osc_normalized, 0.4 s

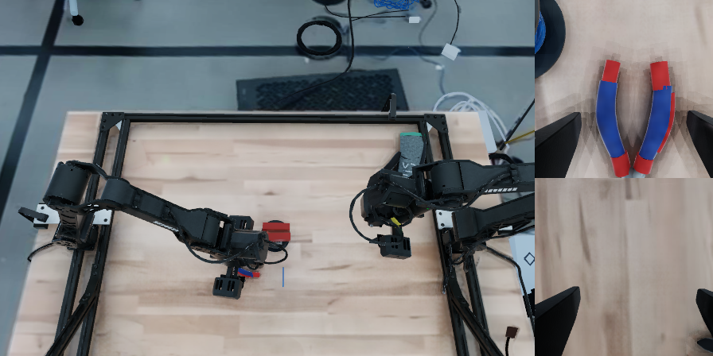R 5 -228 138, 1 32 -95, 100 -3 0, 79. L -63 62 17, -5 -30 -95, -99 15 0, 69. Camera -303 26 1043, 42 -2 -91, 1 -100 2

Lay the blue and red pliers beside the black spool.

[0.000, 0.000, 0.000, 0.000, 0.000, 0.000, -1.00, 0.003, 0.031, 0.152, -0.001, 0.000, 0.000, -0.76]
